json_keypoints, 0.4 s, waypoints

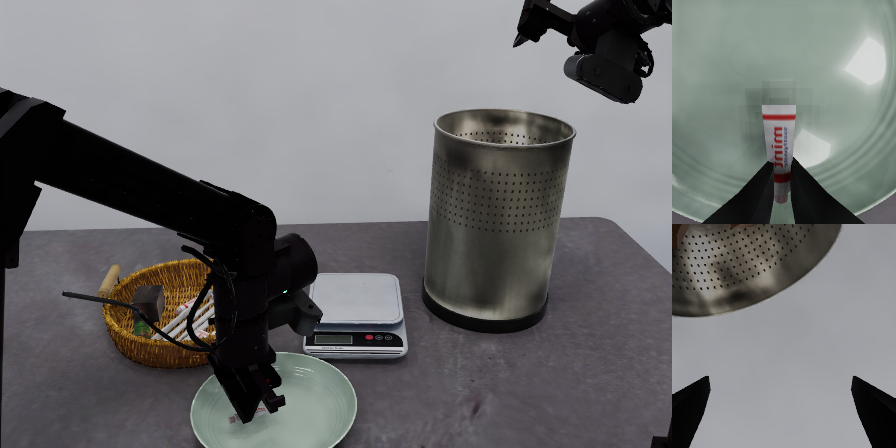R 463 -294 412, 84 27 -47, -5 91 41, 87. L 231 93 42, 0 3 -100, -89 -46 -2, 9. Camera -327 3 545, 91 -3 -42, -3 -100 0
{"right": {"points": [362.5, -326.0, 468.8, 466.1, -342.5, 389.8, 460.4, -245.7, 434.0]}, "left": {"points": [230.9, 89.3, 162.1, 218.4, 86.6, 41.8, 244.4, 100.1, 42.4]}}

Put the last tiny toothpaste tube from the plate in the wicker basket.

{"right": {"points": [362.4, -326.1, 468.9, 466.1, -343.1, 389.7, 460.3, -245.2, 434.4]}, "left": {"points": [258.6, 124.3, 216.1, 267.5, 121.6, 96.0, 286.2, 128.3, 98.9]}}
